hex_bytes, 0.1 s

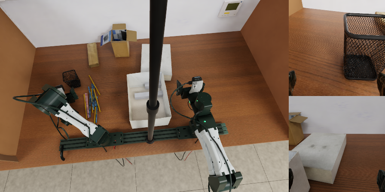R 213 702 450, -21 8 98, 98 5 20, 93. L -502 824 464, -29 24 93, 95 -2 31, 93. Camera 890, -1 89 46, 100 2 0

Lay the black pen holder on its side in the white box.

80080080080080080000080887B80F7F6801808000
